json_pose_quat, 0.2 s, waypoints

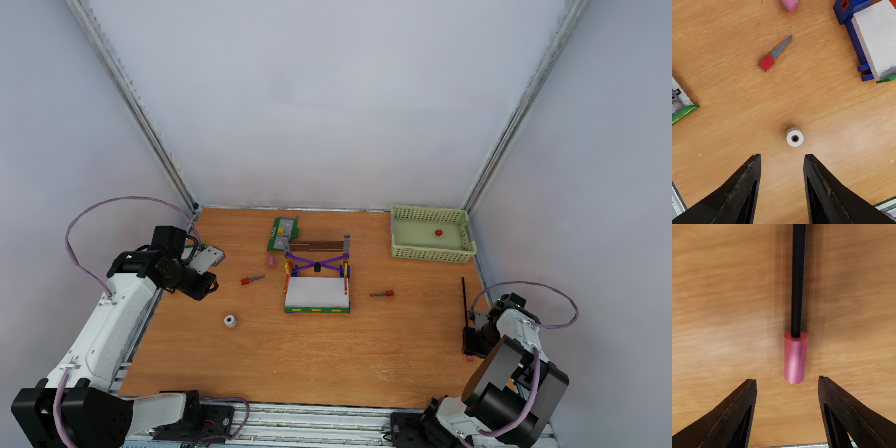R 183 -449 40, -4 2 -100, -19 -98 -2, 42. L 288 290 201, 31 -15 -94, -43 -91 1, 30. Camera -51 -64 895, 63 2 -77, 3 -100 0
{"right": {"position": [0.183, -0.449, 0.040], "rotation": [0.010, -0.995, 0.093, 0.021], "gripper": 0.042}, "left": {"position": [0.288, 0.290, 0.201], "rotation": [0.042, 0.961, -0.214, 0.171], "gripper": 0.030}}

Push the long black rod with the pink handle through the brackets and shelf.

{"right": {"position": [0.189, -0.455, 0.030], "rotation": [0.004, -0.996, 0.089, 0.008]}}
